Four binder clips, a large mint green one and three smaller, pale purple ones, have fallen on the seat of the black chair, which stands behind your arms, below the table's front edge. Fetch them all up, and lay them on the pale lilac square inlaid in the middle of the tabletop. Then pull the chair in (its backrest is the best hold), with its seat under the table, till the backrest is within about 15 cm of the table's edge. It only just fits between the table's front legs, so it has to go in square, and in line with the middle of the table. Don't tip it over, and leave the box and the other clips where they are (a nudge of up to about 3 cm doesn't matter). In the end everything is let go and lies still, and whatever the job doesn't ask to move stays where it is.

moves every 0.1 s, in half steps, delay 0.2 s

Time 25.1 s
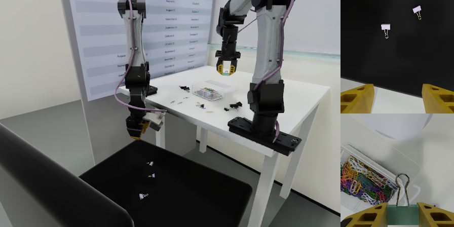C526 R563559472506599515594500465028 L469612427499600501474501404048

R537530583502538510490 L522562512
R536534573500536511490 L526560516
R534534568500536511490 L529556519
R522528549500526508490 L523540516
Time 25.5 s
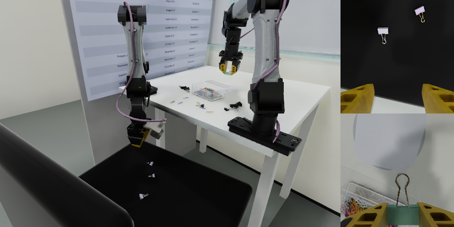C526 R569562484504599515586504448028 L469621427499600501474500404048

R517528541499522507490 L522532521503500497500
R512528536499518507490 L522528521
R514530541500518506490 L523528528
R516532535499518504490 L519528532507500498500
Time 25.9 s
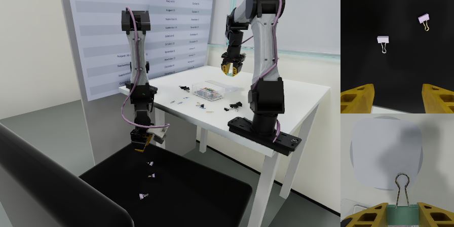C526 R573565491503599515578507437028 L472626427500600499474499403048

R513528529499516504490 L516524532507500498500
R512524528499512504490 L514522532508500500500
R512524525499512504490 L511522535508500500500
R511524524499510504490 L511522535508500500500
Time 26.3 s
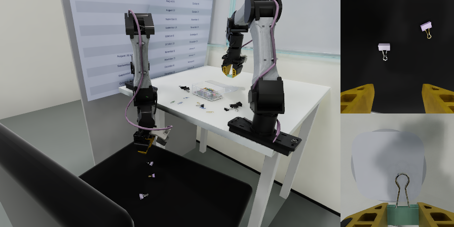C526 R575567495502599514573508432028 L475629428500600498475498403048

R511526524499510504490 L509522534508500500500
R508524521500508503490 L508520535508500500500
R506522517500506503490 L505516535508500500500
R505518513 L502514532508500500500
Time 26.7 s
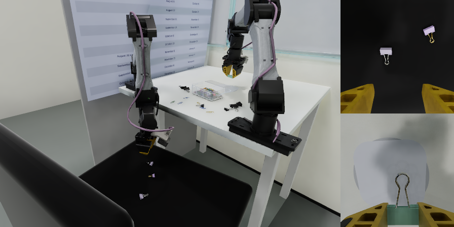C526 R576569497502599515569509429028 L476630428500600498475498403048

R505518513 L502512532510500501500
R506518511 L501512537510500501500
R506518511 L501512537510500501500
R504516510 L499510533510500501500
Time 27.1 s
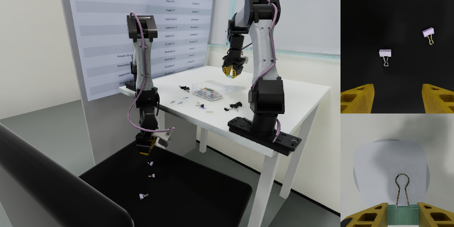C526 R576569497501599514568510428028 L476631428500600497475497403048

R502510507 L499506524507500501500
R499500507 L500502511
R499496507 L500500508
R500496506 L500500506
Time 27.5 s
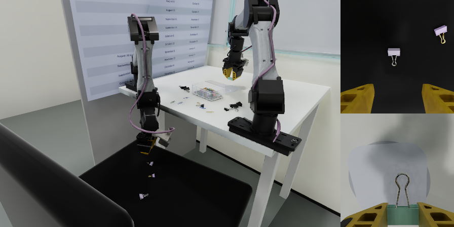C526 R577572498501599513568509427028 L476632431499600500475500403048

R499498504 L500500506
L499500504
hold
hold
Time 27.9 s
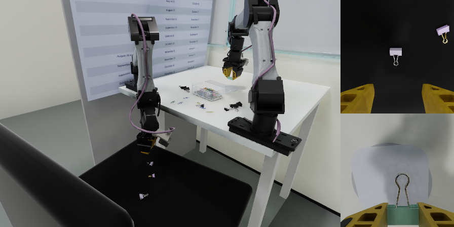C526 R577571499501599514567510427028 L476632432499600501475501403048

hold
hold
R499520499496500499490 L503530500
R499538499492500500490 L507560498501502499500
R501538499492500500490 L507558496
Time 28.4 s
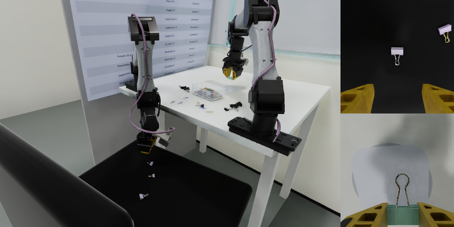C526 R577571499501599514567510427028 L476633432499600502475501403048

R503546497492500500490 L512556481494504497500
R500542497492500500490 L516552468487504496500
R499538499492500500490 L517554464487504496500
R500538497492500500490 L515552473489502497500
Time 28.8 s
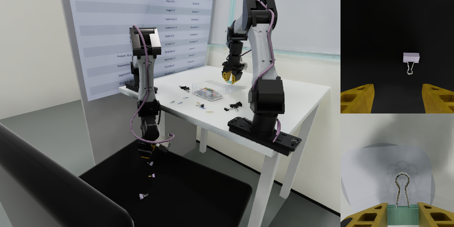C526 R577577499501599510567507426028 L476642436498600507474506404048

R500530497494500500490 L512534476489502497500
R501520496 L512524473489502497500
R500512497 L509514473491502497500
R498512496 L508510474491502497500
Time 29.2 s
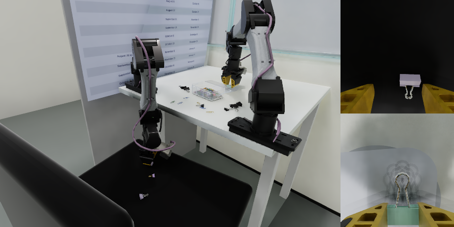C526 R577582499500600507567505426028 L477650435499600505473505404048

R498512493496500499517 L507506479493502499460
R500512492494500500517 L507504481493502499460
R501512490494500500516 L505504483493500499471
R501510490 L505502483493500499483
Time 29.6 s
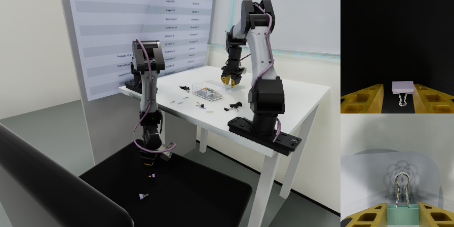C526 R577582500501600508567506426036 L478651434499600504473504404024

R500508492 L505502483493500499483
R500506492 L505502483493500499483
R500492494 L505482483494500497490
R500478494 L504462487
R498446493501496499500 L501422484
R497420492504494498500 L499386480
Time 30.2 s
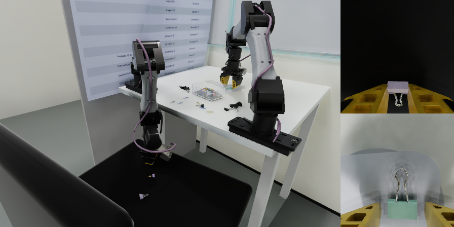C526 R577583499500600507567505426044 L478651434499600504473503404018

R494386483510490498500 L494356478
R492350482518484495500 L487350482
R490338479528476494500 L479352493506500503490
R484350474531472494500 L469356506511500503490
